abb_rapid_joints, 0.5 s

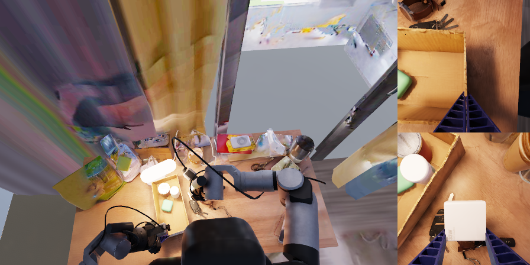R joints -83 -38 85 -97 -65 60 -49, 388 0 100, 24 24 -94, 71 -70 0, 53. L joints 9 62 -23 -125 73 47 143, 209 156 65, 14 -63 -76, -98 -22 0, 3. Camera 52 11 1235, 49 -2 -87, -8 -100 -2
T_ROB_R: MoveAbsJ [-82.9,-37.5,84.7,-97.1,-65.1,59.6,-49.4], vmax, fine, tool0;
T_ROB_R: g_MoveTo 53.2;
T_ROB_L: MoveAbsJ [9.1,62.1,-22.7,-125.0,72.8,47.0,142.6], vmax, fine, tool0;
T_ROB_L: g_MoveTo 3.2;

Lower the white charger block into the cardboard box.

T_ROB_R: MoveAbsJ [-85.4,-33.2,85.1,-97.9,-68.4,58.9,-60.1], vmax, fine, tool0;
T_ROB_R: g_MoveTo 49.4;
T_ROB_L: g_MoveTo 0.0;
